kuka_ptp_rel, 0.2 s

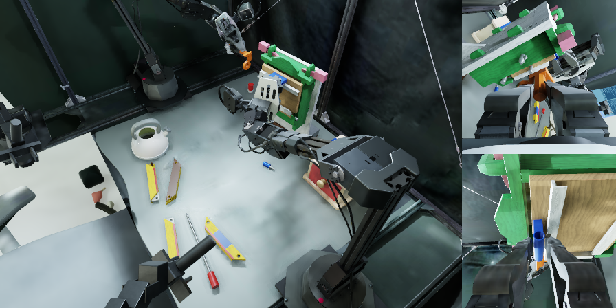R joints -1 2 29 -110 56 38, 182 -10 276, 79 62 -6, -5 -2 -100, 12. L joints 75 -17 47 -89 73 57, 210 195 266, -3 -99 -14, -48 -10 87, 12. Camera -311 -529 794, 35 55 -76, 84 -55 -1

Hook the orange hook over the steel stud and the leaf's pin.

R: PTP_REL {A1 -0.05, A2 0.02, A3 -0.15, A4 0.05, A5 -0.09, A6 -0.13}
R: GRIP(0.0)
L: PTP_REL {A1 -1.48, A2 0.32, A3 -0.15, A4 -0.97, A5 -1.30, A6 0.19}
L: GRIP(0.0)
